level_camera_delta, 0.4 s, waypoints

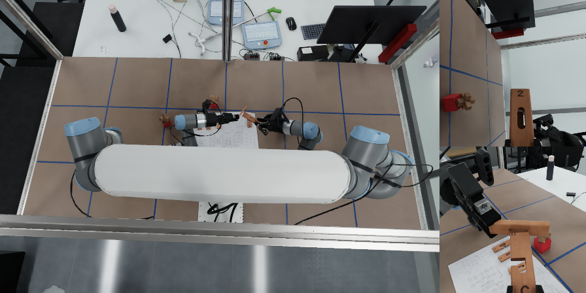R 200 1329 564, -70 60 40, 52 4 85, 27. L 80 1315 582, 97 18 16, 20 -97 -10, 28. Camera 1635, -1 95 30, 100 1 0

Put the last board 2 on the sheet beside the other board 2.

R507501496500500501473 L492498506500499500473
